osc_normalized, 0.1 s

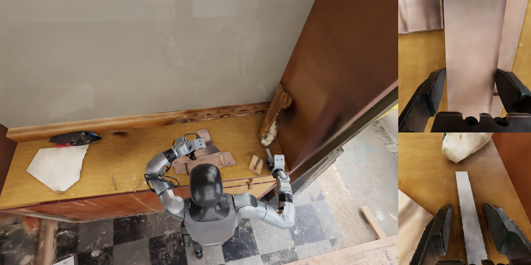R 250 -374 825, 84 -4 -54, -5 -100 -1, 41. L 303 50 873, 3 -29 -96, -99 -16 1, 60. Camera -130 32 1907, 48 -2 -88, -8 -100 -2

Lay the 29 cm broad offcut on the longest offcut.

[0.002, 0.001, 0.000, 0.000, 0.000, 0.000, -0.02, -0.037, -0.068, 0.000, 0.024, 0.003, -0.026, 0.53]
